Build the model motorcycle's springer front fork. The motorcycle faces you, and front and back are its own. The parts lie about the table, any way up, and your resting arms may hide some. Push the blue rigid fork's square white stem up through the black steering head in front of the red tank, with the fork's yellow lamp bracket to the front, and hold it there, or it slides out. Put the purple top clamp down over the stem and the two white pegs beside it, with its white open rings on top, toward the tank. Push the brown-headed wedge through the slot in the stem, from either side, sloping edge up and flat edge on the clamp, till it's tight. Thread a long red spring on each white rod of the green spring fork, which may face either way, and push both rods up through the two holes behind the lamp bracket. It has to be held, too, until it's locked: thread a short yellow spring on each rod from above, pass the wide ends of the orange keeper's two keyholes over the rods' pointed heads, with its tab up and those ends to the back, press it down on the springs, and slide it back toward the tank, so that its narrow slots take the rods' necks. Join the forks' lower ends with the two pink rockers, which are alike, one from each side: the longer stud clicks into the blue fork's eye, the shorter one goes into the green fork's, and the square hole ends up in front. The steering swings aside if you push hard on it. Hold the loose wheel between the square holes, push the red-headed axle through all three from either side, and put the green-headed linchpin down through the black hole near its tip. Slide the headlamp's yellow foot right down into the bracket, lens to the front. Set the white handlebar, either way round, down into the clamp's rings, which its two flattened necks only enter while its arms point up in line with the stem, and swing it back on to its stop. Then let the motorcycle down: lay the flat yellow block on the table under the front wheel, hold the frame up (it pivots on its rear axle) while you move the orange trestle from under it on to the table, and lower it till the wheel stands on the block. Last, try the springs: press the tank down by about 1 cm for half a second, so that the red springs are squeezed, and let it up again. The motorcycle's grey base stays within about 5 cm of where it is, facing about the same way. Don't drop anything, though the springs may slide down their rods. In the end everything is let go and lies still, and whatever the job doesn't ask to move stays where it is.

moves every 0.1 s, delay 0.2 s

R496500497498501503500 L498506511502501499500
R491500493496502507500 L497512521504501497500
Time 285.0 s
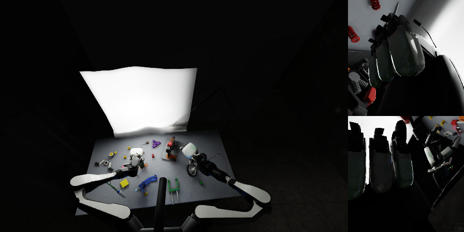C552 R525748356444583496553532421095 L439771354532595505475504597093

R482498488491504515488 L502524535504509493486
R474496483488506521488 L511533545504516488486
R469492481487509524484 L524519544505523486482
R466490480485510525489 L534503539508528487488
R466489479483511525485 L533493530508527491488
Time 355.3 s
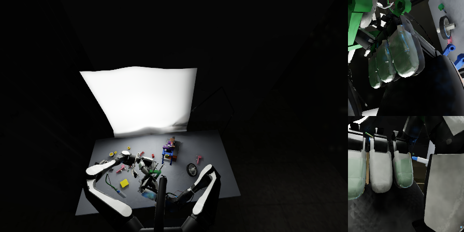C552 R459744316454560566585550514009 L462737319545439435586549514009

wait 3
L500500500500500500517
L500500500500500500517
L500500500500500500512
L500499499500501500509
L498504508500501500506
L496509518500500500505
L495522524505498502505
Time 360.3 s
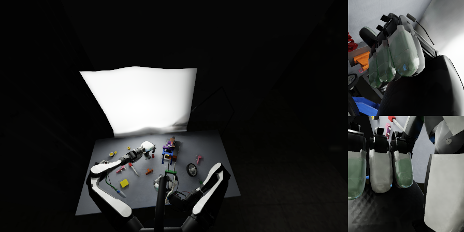C552 R487763321506584554599502485009 L455792374544587478544500590035

L505507498
L505506498
L504503498500500499463
L503501499500500499463
L502500500500501499478
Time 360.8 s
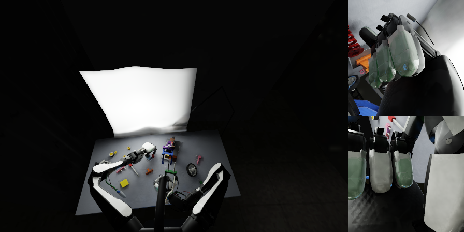C552 R487763321506584554599502485009 L457795373544587478544500590030

L502500499500501500485
L500500500501500501485
L501500500500500499485
L502500498
hold
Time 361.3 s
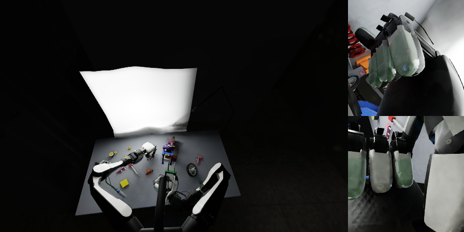C552 R487763321506584554599502485009 L457795373545587479544499590018

hold
hold
hold
L501488501
L501477501
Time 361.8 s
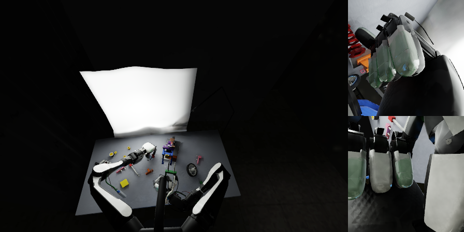C552 R487763321506584554599502485009 L457795373545587478545499589018

L511457500495499503490
L518444497490498506490
L521433494489499506490
L522431487486497503490
L516432484487500503490
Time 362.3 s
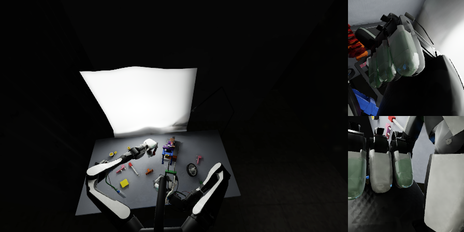C552 R487763321506584554599502485009 L462778372539588472543510590017

L515433482489503502490
L517439480490505498490
L518444481492507496490
L524449479492510495490
L528451479493512494490
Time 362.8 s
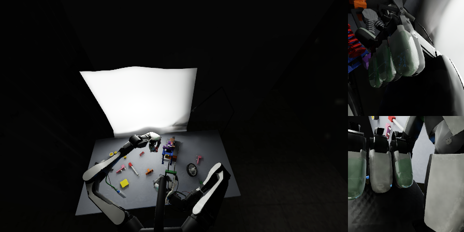C552 R487763321506584554599502485009 L470746365537580454545528585017

L539454476493515492490
L547457473494517491490
L553469468494518493490
L556479464493518494490
L548494465494515497490
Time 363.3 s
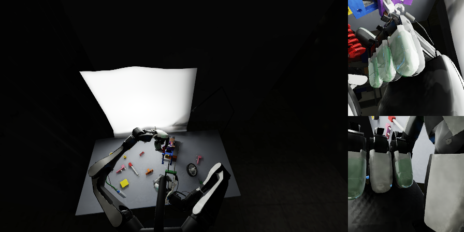C552 R487763321506584554599502485009 L487725353534569436566531568017

L538505467496513498490
L521511478498507499490
L508511486498503500490
L501506495
L499502499
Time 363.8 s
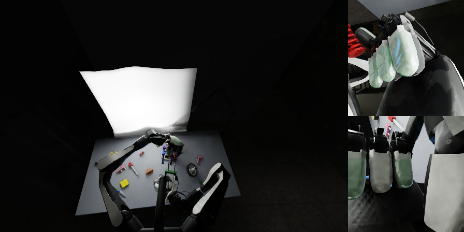C552 R487763321506584554599502485009 L504724338523562425580532551017

hold
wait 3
L501503499
L501506498
L500505498
L499505498
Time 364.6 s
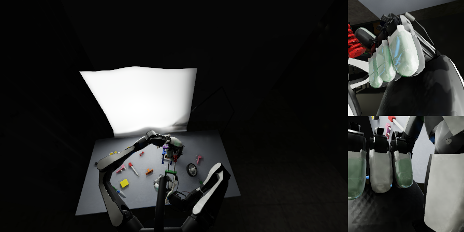C552 R487763321506584554599502485009 L504725337523562425580532550017

L500505498
L500506497
L499505497
L499505497
L499506497
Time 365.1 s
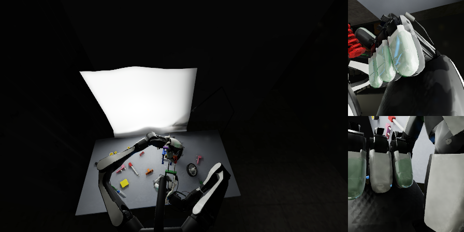C552 R487763321506584554599502485009 L504728336522562425580532550017

L499507497
L499508496
L499506497
L499506497
L499506497
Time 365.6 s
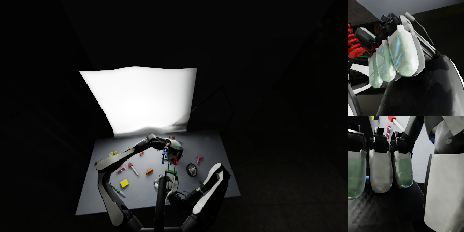C552 R487763321506584554599502485009 L504730335522562425580532550017

L499506497
L499506497
L499506497
L499506497
L499506497
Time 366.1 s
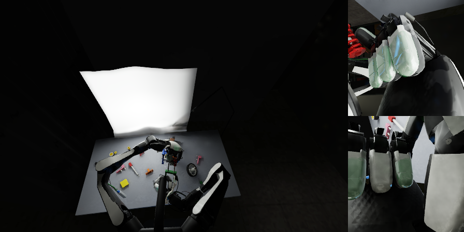C552 R487763321506584554599502485009 L504733334522562425580532550017

L499506497
L499506497
L499506497
L499506497
L499505498
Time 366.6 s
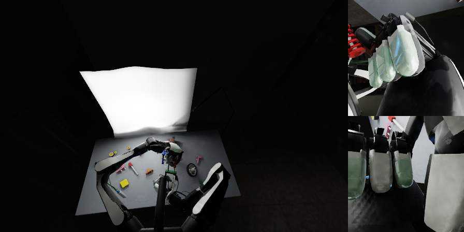C552 R487763321506584554599502485009 L503736332522562425580532550017

L500503499
L500502499
hold
hold
hold
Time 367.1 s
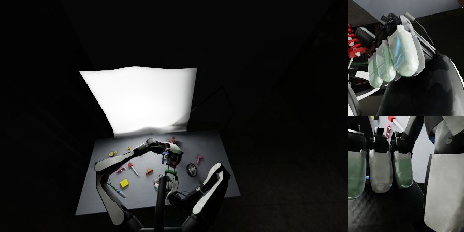C552 R487763321506584554599502485009 L503737331522562425580532550017

hold
L500500500500500500520
L500500501500500500520
L500500501500500500514
L500500500500499500509
L502490503500500500507
L505480505501501500506
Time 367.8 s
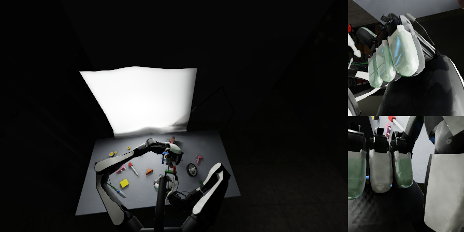C552 R487763321506584554599502485009 L503737331523562425580532551026

L503470512502498503505
L499466516503496506500
L485479522505491510505
L475493524506487513505
L469503524506486515505
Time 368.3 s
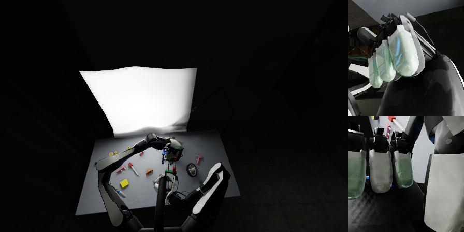C552 R487763321506584554599502485009 L503727336522565427576536555028

L469506522506486514505
L469508523506483513506
L467511524506481514506
L466514524506481514506
L467516522505481512505
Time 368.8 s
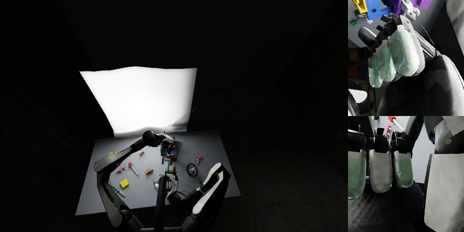C552 R487763321506584554599502485009 L489729348524577440548544576029

L470516520505482511506
L471516519505482510505
L472517520505482510506
L471519520505481510505
L466526523506477511506
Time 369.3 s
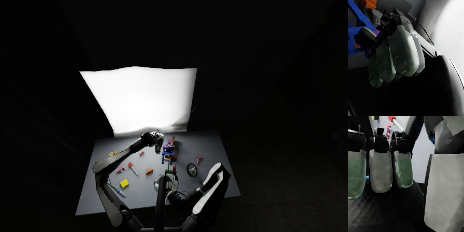C552 R487763321506584554599502485009 L475736359526586456512542590031

L461532528507474513506
L457540528508473515507
L457545526508473515506
L459548521507476514506
L460550519506478514505
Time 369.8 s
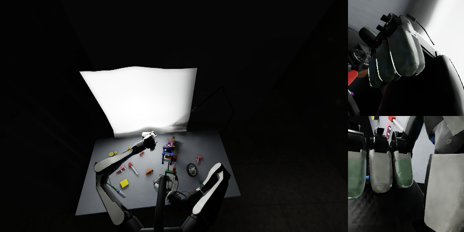C552 R487763321506584554599502485009 L457751372522595479464528589034

L461551515506480514505
L463551512506483513500
L471545507505488510500
L479539505504492508500
L489526503502496505500
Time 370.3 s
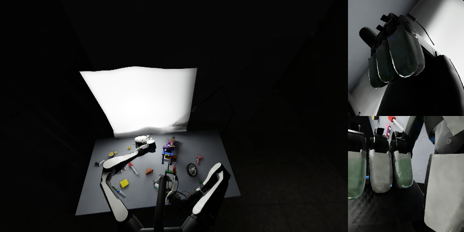C552 R487763321506584554599502485009 L436778379505600497429505571035

L497517502
L500508501
L501502501
hold
hold
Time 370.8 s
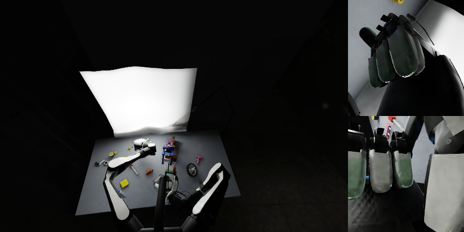C552 R487763321506584554599502485009 L434786380500600499427501568035

L500509501
L500516501
L500514499
L501512500
L501511501
L501511501
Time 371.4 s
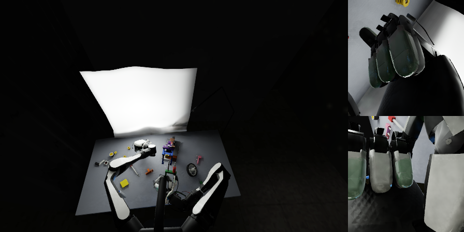C552 R487763321506584554599502485009 L433791380500600499427501568035

L501508500
L501507500
L500507501
L500508501
L500508501
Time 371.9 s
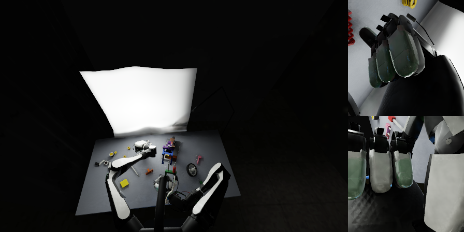C552 R487763321506584554599502485009 L433795380500600499427501568035

L501505500500499500500
L501503500500499500464
L501503501501500500463
L499502501500500500477
L499500500500500500486
